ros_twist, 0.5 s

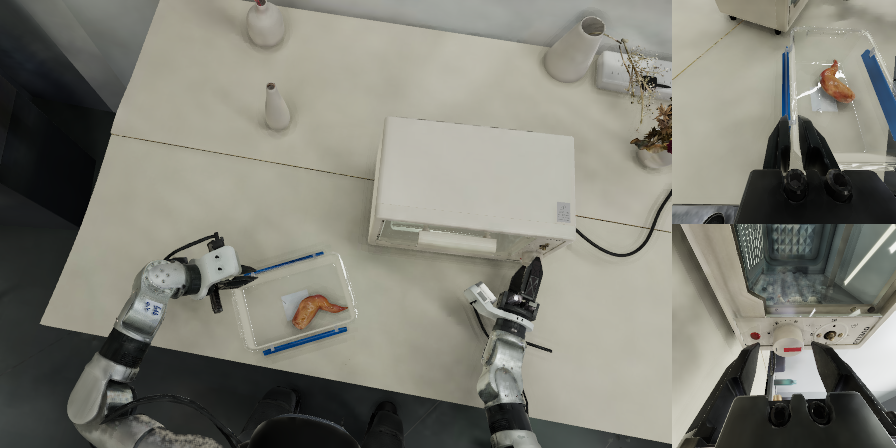R 396 -304 74, 98 -18 -2, 2 0 100, 54. L 288 169 61, 33 -69 -64, -88 -47 4, 7. Camera 157 -8 928, 28 6 -96, 20 -98 0

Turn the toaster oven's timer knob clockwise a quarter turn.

right_twist: {linear: {x: 0.000, y: 0.000, z: -0.001}, angular: {x: 0.01, y: 0.01, z: 0.01}}
right_gripper: {position: 0.014}
left_twist: {linear: {x: 0.000, y: 0.000, z: 0.000}, angular: {x: 0.00, y: 0.00, z: 0.00}}
left_gripper: {position: 0.000}
